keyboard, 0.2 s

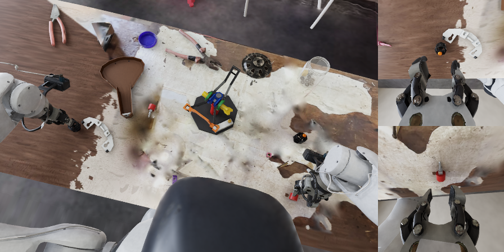R 374 799 25, -10 96 -24, 92 0 -39, 42. L -440 749 278, -3 99 10, 95 6 -29, 54. Camera 868, 0 95 32, 100 0 0

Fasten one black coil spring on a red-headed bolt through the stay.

L> a1 f7 w3 k2 q2
